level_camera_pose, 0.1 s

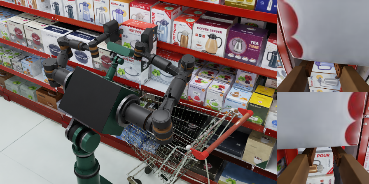R 90 789 1813, 33 -10 94, -6 -99 -9, 23. L -108 791 1935, 62 -10 78, 5 100 8, 26. Base. Head 0 30. Camera 1237, 0 56 83, 100 0 0
R522697703533490594494401491023 L473698734562490578505600508026 B500500500 E500500

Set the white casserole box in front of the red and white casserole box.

R524697702533490594494401491022 L475698733562490578505600508024
